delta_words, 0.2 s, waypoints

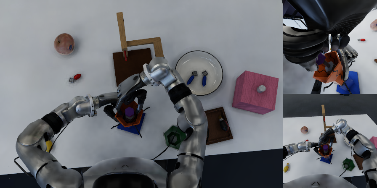R -35 784 153, 5 71 -70, 100 0 6, 41, tips -14 -71 138, -14 -124 135, 0 -77 86, 15 -79 83, 27 -83 74. L -46 867 156, 59 50 -63, 73 -1 68, 53, tips -4 64 136, -6 131 132, 6 81 79, 21 83 75, 35 84 71. Camera 956, 0 97 26, 100 0 0

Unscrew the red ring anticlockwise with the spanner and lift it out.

R left 1 up 2 near 1 tipaway 0 open 5 L right 0 close 9t500500500i500500500m500500500
